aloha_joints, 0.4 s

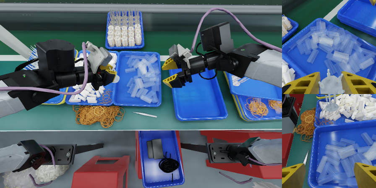R joints 29 96 69 -24 -50 -36, 292 -92 190, -2 87 -50, 99 -4 -11, 60. L joints -37 81 52 -6 14 8, 307 117 191, 50 -68 -54, -80 -60 1, 27. Camera 58 10 576, 37 -1 -93, -1 -100 1
[-0.651, 1.409, 0.914, -0.097, 0.244, 0.141, 0.28, 0.509, 1.672, 1.198, -0.415, -0.873, -0.623, 0.63]

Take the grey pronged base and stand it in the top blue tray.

[-0.732, 1.553, 1.043, -0.082, 0.381, 0.232, 0.22, 0.565, 1.838, 1.309, -0.374, -0.991, -0.749, 0.63]
